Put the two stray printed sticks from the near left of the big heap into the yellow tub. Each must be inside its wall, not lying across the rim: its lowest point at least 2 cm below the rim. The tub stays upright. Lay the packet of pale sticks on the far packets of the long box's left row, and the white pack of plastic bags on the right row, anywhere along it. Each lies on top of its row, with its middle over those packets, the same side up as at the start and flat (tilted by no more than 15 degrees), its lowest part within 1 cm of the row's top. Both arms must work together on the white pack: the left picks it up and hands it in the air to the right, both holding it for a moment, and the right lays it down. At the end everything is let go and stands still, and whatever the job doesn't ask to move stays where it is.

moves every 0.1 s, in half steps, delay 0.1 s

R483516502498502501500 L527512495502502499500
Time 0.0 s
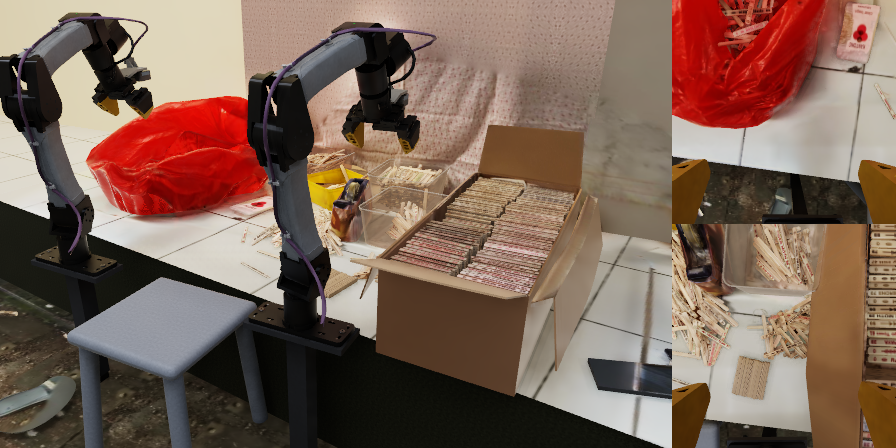C523 R525581542522590537588498453093 L371579620522590538589498455093

R469534506496504502500 L553526489502504499500
R454546507495508503500 L575534487504506498500
R468524504500510500500 L557516492510500497500
R472518504504514498500 L552508499513496495500
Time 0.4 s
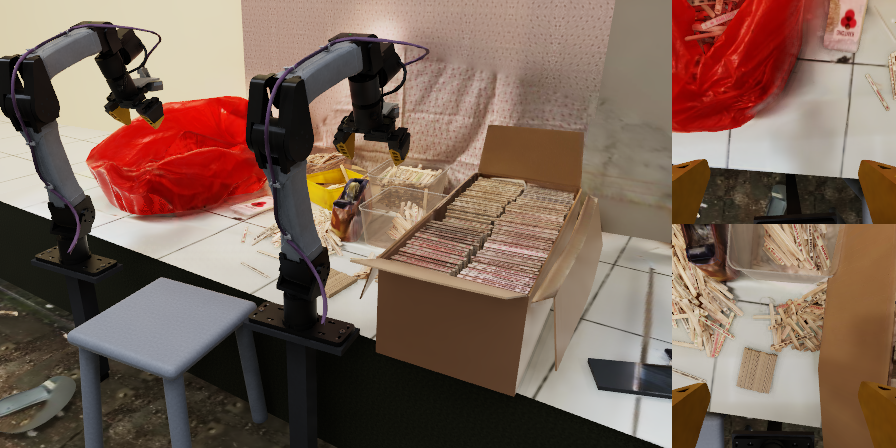C523 R519589543517593532589499455093 L381587617523592532586496449093

R471522505504516498500 L556508499515494494500
R459538504500514500500 L572516495515498494500
R472524504502514499500 L554510498512496493500
R477524504502516499500 L551510506514494492500
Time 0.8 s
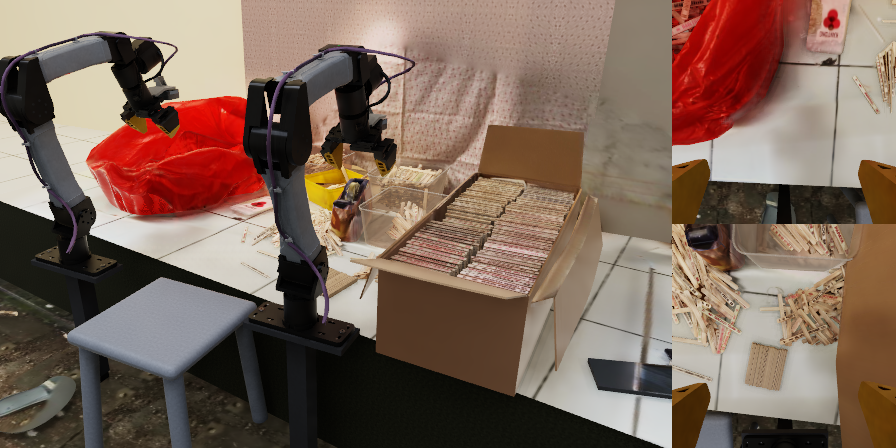C523 R512595543517594529588498453093 L391592614525591533584497446093

R476528502504518498500 L558514510514494492500
R464542501500516500500 L573526504513500495500
R475528500502516499500 L557518505511498494500
R479528500504516498500 L555526518511496494500
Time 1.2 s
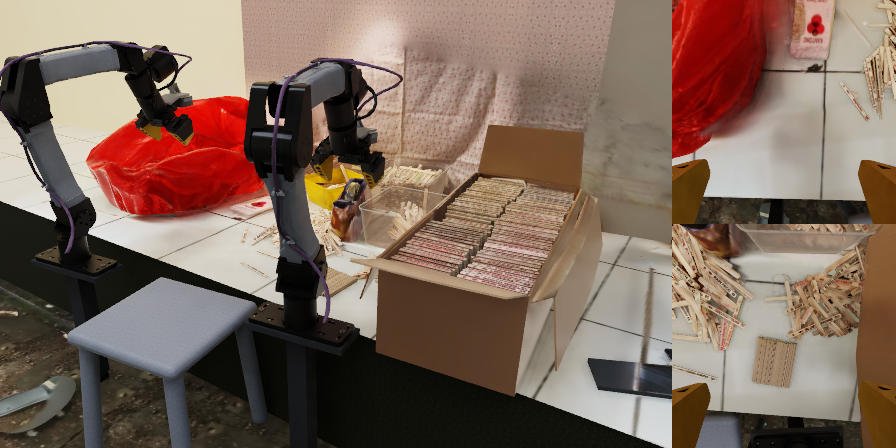C523 R507602543517595525586498449093 L400596613527590535583497444093

R481534499504516498500 L559536525511496494500
R472546495500516500500 L572548522511500494500
R480532497502514499500 L559536520509500495500
R486532496504514498500 L556534527512500493500
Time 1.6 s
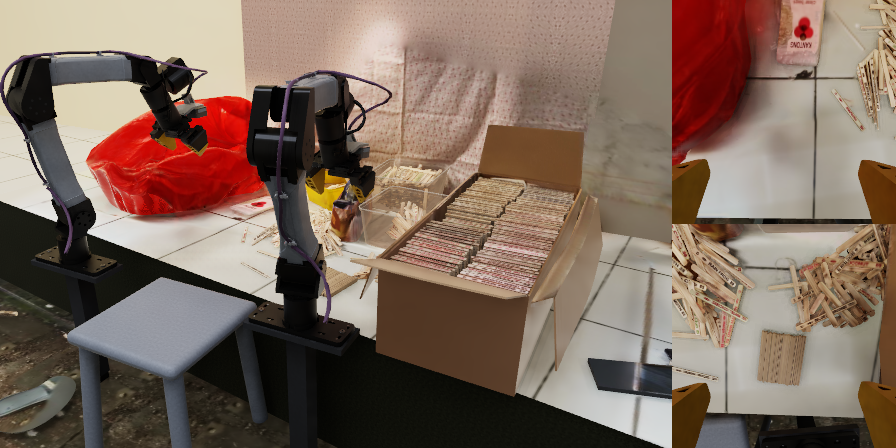C523 R502610543516596521584497446093 L408604614527590535582498443093

R489538492504514498500 L558536535514500492500
R483550486502514499500 L565550535512502493500
R488536491502512499500 L555540529511502494500
R492534490504512500500 L550540534510502492500
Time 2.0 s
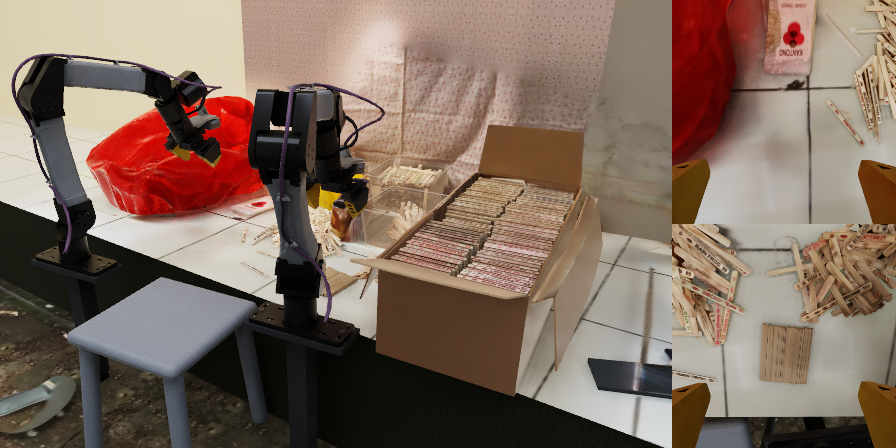C523 R499618540516597518582497443093 L416612617529589536581498441093

R496538489504512500500 L550540541511502492500
R492552481500512500500 L557554546511504492500
R495538487502510499500 L545544537509504495500
R496538493504510498500 L543544541511506494500
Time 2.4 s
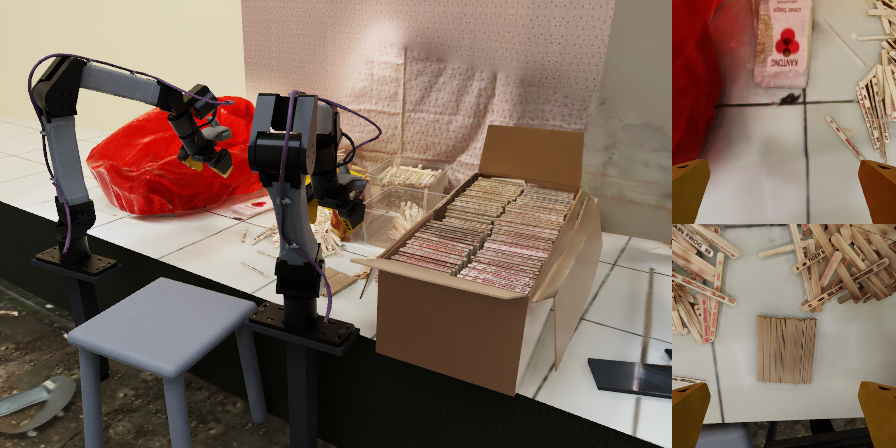C523 R498626537515598515580497439093 L421621622530588537580498441093

R498544496504510498500 L544542547512508493500
R498552492502508499500 L544554551512510493500
R499542494504508498500 L536548542509508495500
R500534500505506497500 L532538537508508493500
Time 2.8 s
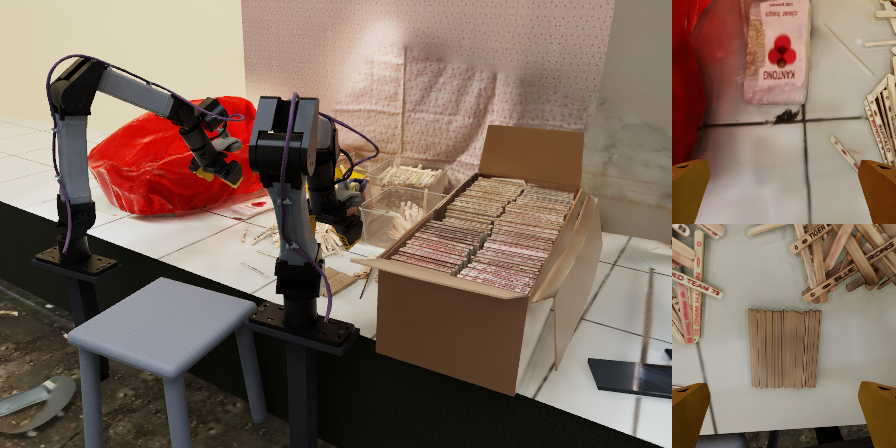C523 R497634535515598513578497437093 L426630627531587539579499438093

R501530506505504497500 L530526538510508492500
R502528504505504497500 L528526535508508493500
R502526504 L525526530506508494500
R501524502 L522522524504508495500
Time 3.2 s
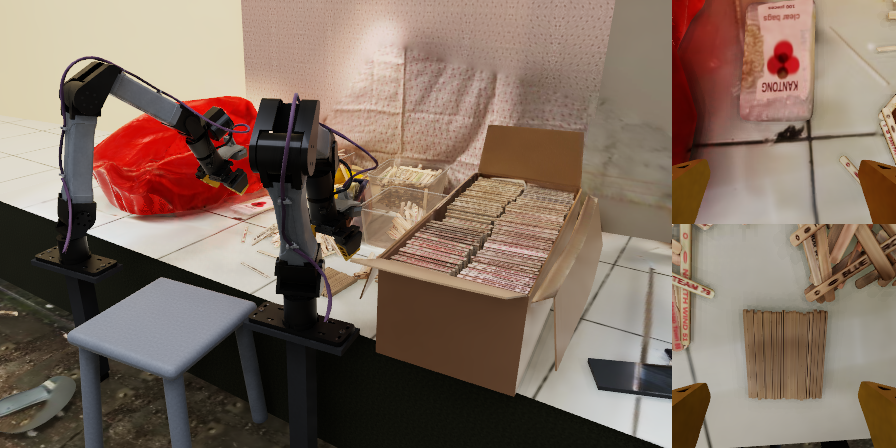C523 R497639536515598515577498437093 L429635631532586540578500438093

R503520501 L521514522503508494500
R502520499 L520512521503508494500
R501518497 L519510519503506494500
R501518497 L521510518503506494500
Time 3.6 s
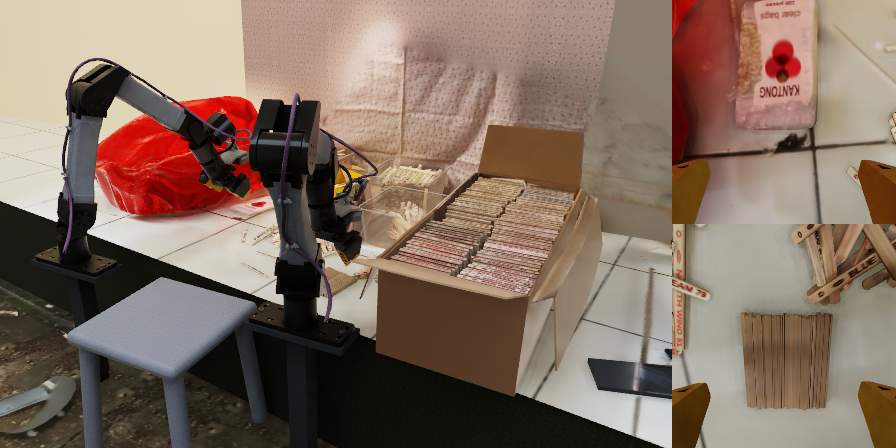C523 R497641536515598516577498436093 L430638633533585540577500437093

R501518497 L521510518504506495500
R501514497 L519506517504506495500
R500510496 L518500515504506495500
R500506496 L517494514505506493500
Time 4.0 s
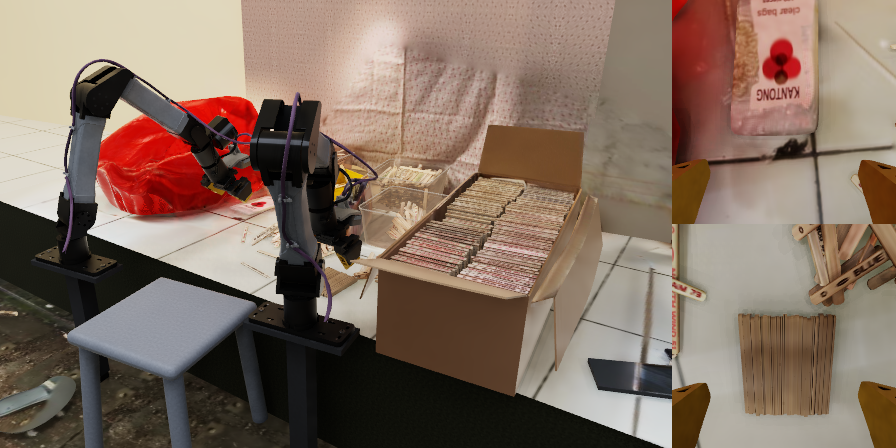C523 R497643536515597516577498436093 L431640634533585540577500436093

R502506495 L515492515503504494500
R501506493 L514492513503504494500
R501506493 L513494511503504496500
R501506493 L513494511503504496500
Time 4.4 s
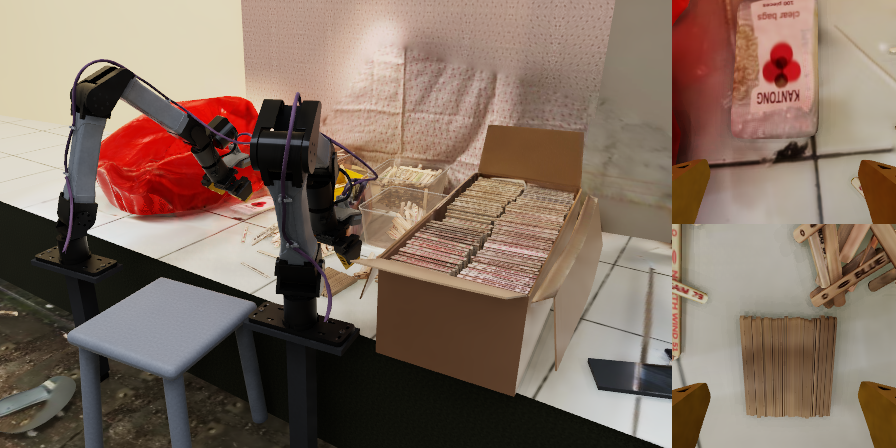C523 R497643537515597517577499436093 L431640634534585540577500436093

R501506493 L513494511503504496500
R501506493 L512494509503504496500
R501506493 L512494509503504496500
R501506493 L513492511503504494500
R501506493 L513492511503504494500
R500504496 L512492509503504494500
L511494508503504496500
